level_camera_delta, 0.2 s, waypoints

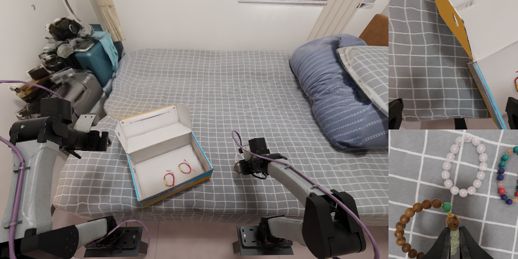R 261 739 366, -6 92 38, 97 -3 22, 7. L -360 513 347, 1 88 47, 100 0 0, 90. Camera 821, 1 78 63, 100 -1 0

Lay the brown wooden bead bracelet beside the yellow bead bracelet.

R570481514504510496493 L500500500
